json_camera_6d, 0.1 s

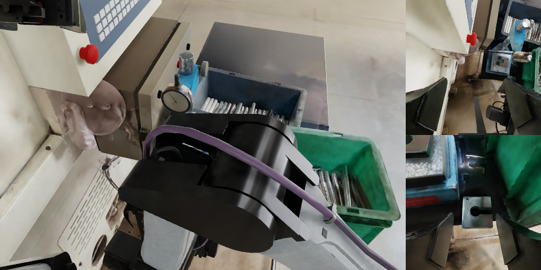R -6 172 653, 34 -47 81, 93 28 -22, 63. L -198 -143 386, 5 -20 98, 100 6 -4, 87. Camera 617, 3 -68 -73
{"right": {"position": [-0.006, 0.172, 0.653], "rotation": [0.121, -0.835, -0.537, 0.934, 0.279, -0.222], "gripper": 0.063}, "left": {"position": [-0.198, -0.143, 0.386], "rotation": [0.047, -0.979, -0.200, 0.998, 0.057, -0.041], "gripper": 0.087}}

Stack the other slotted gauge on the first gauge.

{"right": {"position": [-0.003, 0.178, 0.663], "rotation": [0.113, -0.834, -0.541, 0.933, 0.277, -0.232], "gripper": 0.064}, "left": {"position": [-0.198, -0.144, 0.386], "rotation": [0.048, -0.978, -0.201, 0.997, 0.057, -0.042], "gripper": 0.087}}
